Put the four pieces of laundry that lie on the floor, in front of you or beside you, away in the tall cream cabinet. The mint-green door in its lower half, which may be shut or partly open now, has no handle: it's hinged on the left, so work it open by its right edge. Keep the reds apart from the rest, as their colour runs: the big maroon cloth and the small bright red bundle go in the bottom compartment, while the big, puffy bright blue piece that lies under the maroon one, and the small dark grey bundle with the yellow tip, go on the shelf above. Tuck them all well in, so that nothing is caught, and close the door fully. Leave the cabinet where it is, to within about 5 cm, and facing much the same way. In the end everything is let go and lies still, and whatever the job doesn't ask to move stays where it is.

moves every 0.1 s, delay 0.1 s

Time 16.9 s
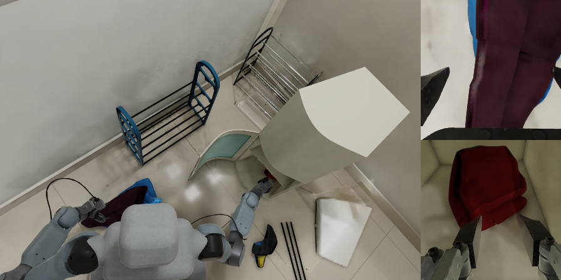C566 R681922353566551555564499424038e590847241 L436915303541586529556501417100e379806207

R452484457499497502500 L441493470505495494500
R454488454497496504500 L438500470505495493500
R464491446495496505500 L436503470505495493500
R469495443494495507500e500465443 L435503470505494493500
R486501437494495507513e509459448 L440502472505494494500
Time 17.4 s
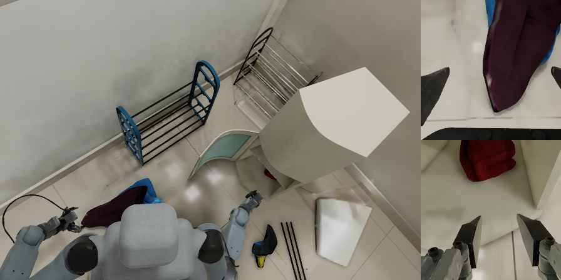C566 R658918329559559556569500427038e580840211 L410910291552575541561501421100e381792195

R498505436494495506513 L444503474504495495500
R510511433494497505521 L457502480503496496500
R516512434494498505514 L465503486503496497500
R520514433493499505520e512466477 L482501493502498498500
R521515432493500504514e514467481 L493503496
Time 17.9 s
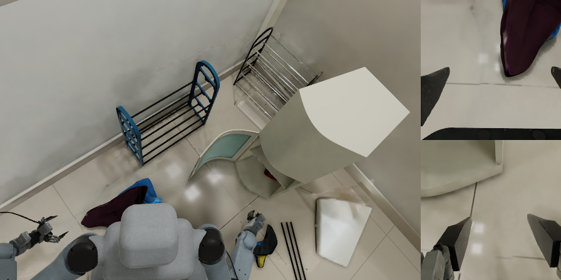C566 R659922297548570553573502432062e583822192 L388910282555567550566501425100e383794194

R521515433494499504521
R520516431494499505514 Le506507496
R521514434493499504519 Le507508495
R520514438494500504513
R516511452496500503514
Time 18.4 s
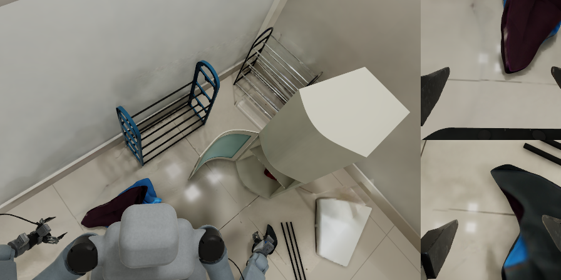C566 R666929268541578547575501434087e588810185 L388910281555566550567501425100e384796193

R513508460496500502508
R507504480
R504501492 Le505505497
Le505505497
hold
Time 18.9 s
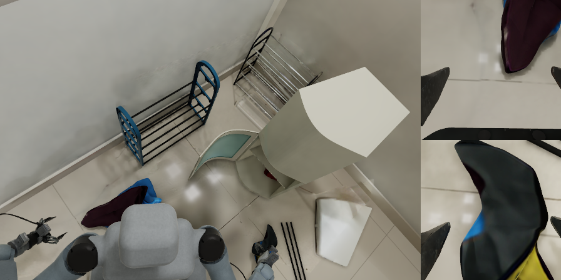C566 R671932253538582544576500434101e591806185 L388910281555567550566501425100e385797193

hold
hold
R506512503500499501500
R512525506501498501500
R510523505
R507523501
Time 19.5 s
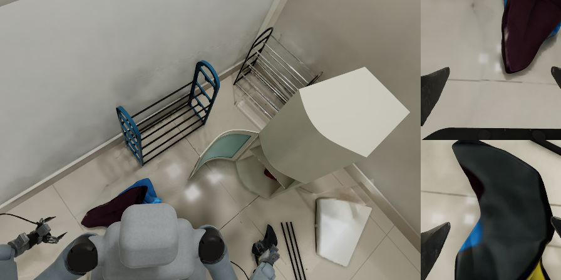C566 R674937255536581546577502436101e594810189 L388910281555567550567501425100e385797193

R506523502499499500500
R506521505
R505518502
R504515501
R503513502
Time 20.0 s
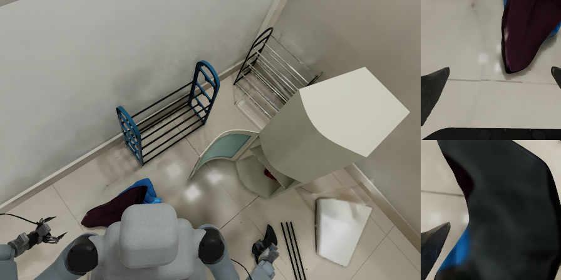C566 R677947257536582545577501436101e596818196 L388910281555567550567501425100e385797193

R502512502
R501512502
R501511501
R501507501
R501505501
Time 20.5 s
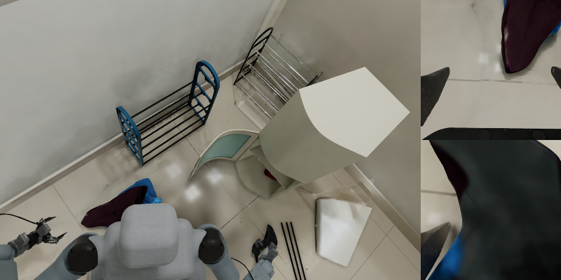C566 R678952258536582545577501436101e597822201 L388910281555567550567501425100e385797193

R501504502
R501504502
R499502500500499500486
R496500498500499500486
R495500497499499501460
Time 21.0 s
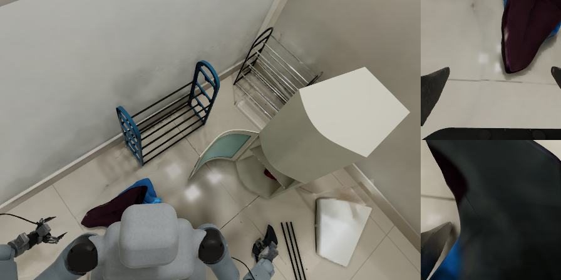C566 R680953259537581546577501437095e598823202 L388910281555567550567501425100e385797193

R494501498499499501460
R494503498499500501460
R493502496499500502460
R493501496499500502460
R494502496499500501460
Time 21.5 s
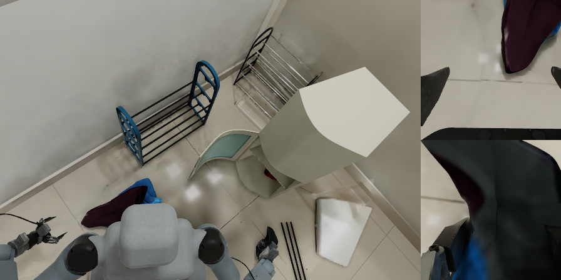C566 R679951259536581546578501437064e598822201 L388910281555567550567501425100e385797193

R500500500500500500460
R500500500
hold
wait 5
R500481500502500498490
R500462500505500496490
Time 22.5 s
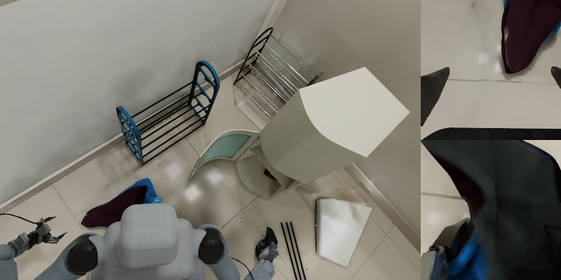C566 R679950259536581546578501437064e597820199 L388910281555567550567501425100e385797193

R499444503507499494490
R497435508509499493490
R490433519510497493490
R484437525511495493490
R478441534511493493490
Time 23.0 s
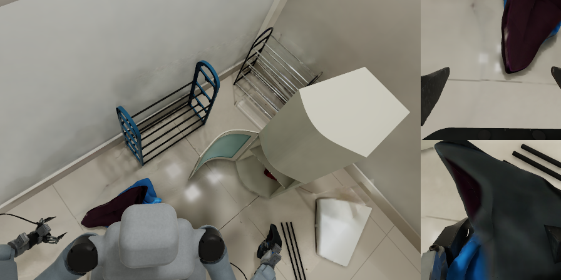C566 R676923262543570557579501439064e590807185 L388910281555567550567501425100e385797193

R475444536511493493490
R473446540511492493490
R472447540511492493490
R473448542511493494490e497482492
R474449543511494494490e501483495
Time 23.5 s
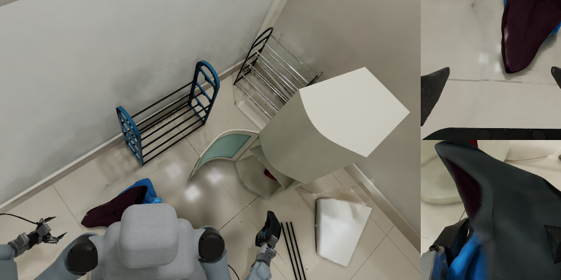C566 R664896279542552574587501450064e582799178 L388910281555567550567501425100e385797193

R476453547510495494490
R478456550511496494490
R482457554511498494490
R485458556511500495490e511511508
R486460559511501495490e516515513
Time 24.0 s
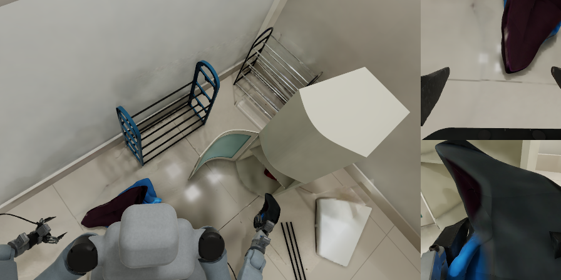C566 R656874303543534584589499455064e583799178 L388910281555567550567501425100e385797193

R487462560511502495490
R495466562510504496490
R504470563509506497490
R517478562507509497490
R527487559505512498490
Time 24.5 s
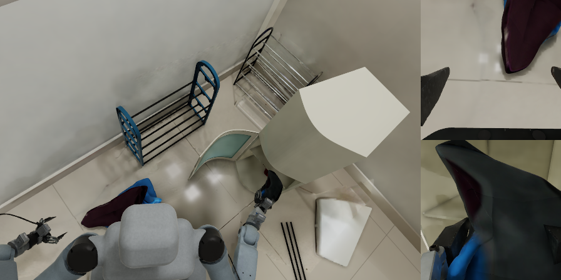C566 R655860329551518584586499448064e589811187 L388910281555567550567501425100e385797193

R536494555503512498490
R540498553502512499490
R545502549501511500490
R547504548501509500490
R549509543500508501490
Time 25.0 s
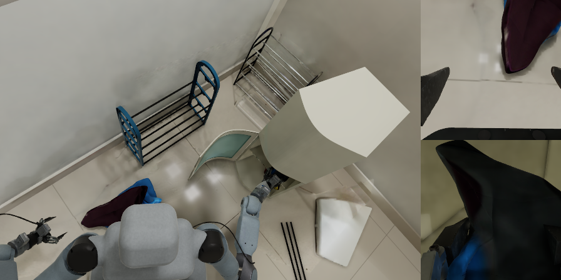C566 R675857359569513572572500431064e600833219 L388910281555567550567501425100e385797193

R547513541498507502490
R543518535497505502490
R539522531497504503490
R532527526497503503490
R527529522496502504490
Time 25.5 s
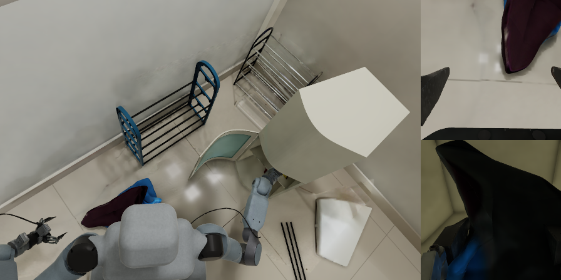C566 R696863378574516565566500425064e608837245 L388910281555567550567501425100e385797193

R520525515496501503490
R517516511498501502490
R508510505
R503506500
R500504499
